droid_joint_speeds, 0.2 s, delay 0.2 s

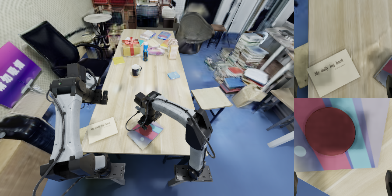R joints 46 109 94 -75 1 2, 247 5 116, 0 -3 -100, 71 -71 2, 98. L joints 12 76 99 -83 6 11, 274 290 314, 51 0 -86, -1 -100 0, 98. Camera -113 34 802, 64 -1 -77, 2 -100 3

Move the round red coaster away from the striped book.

[0.03, 0.08, -0.04, 0.10, -0.01, 0.00, 0.00, 0.00, 0.00, 0.00, 0.00, 0.00, 0.00, 0.00]
